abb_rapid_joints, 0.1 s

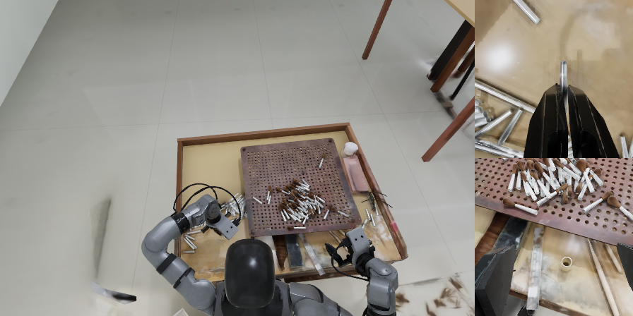R joints 38 -63 -98 -35 72 80 52, 169 -272 160, 73 33 -60, 41 -91 -1, 80. L joints -117 71 -105 -14 -33 4 -73, 233 103 46, -18 -19 -96, -75 66 1, 5. Camera -111 25 1011, 57 2 -82, 1 -100 -2
T_ROB_R: MoveAbsJ [38.3,-63.4,-97.8,-34.7,71.6,80.0,51.9], vmax, fine, tool0;
T_ROB_R: g_MoveTo 79.8;
T_ROB_L: MoveAbsJ [-116.7,70.9,-105.1,-13.9,-32.8,4.3,-73.0], vmax, fine, tool0;
T_ROB_L: g_MoveTo 4.8;

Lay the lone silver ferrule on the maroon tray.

T_ROB_L: MoveAbsJ [-118.0,68.9,-103.6,-12.3,-34.1,5.7,-72.6], vmax, fine, tool0;
T_ROB_L: g_MoveTo 0.0;
